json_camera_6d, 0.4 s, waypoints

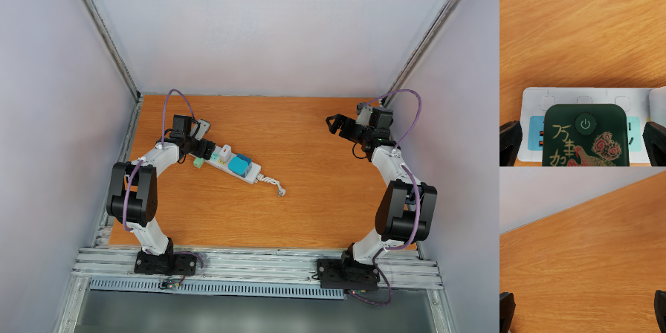R 323 -153 999, -36 -43 83, 85 20 48, 92. L -181 -88 1073, 27 -12 95, 88 42 -20, 88. Camera 999, 1 -47 -88
{"right": {"position": [0.323, -0.153, 0.999], "rotation": [0.373, -0.880, -0.293, 0.854, 0.203, 0.479], "gripper": 0.092}, "left": {"position": [-0.181, -0.088, 1.073], "rotation": [0.377, -0.900, -0.221, 0.885, 0.420, -0.201], "gripper": 0.088}}

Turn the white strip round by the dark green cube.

{"right": {"position": [0.323, -0.153, 0.999], "rotation": [0.373, -0.880, -0.294, 0.854, 0.202, 0.479], "gripper": 0.092}, "left": {"position": [-0.181, -0.074, 1.097], "rotation": [0.364, -0.910, -0.198, 0.890, 0.402, -0.214], "gripper": 0.088}}
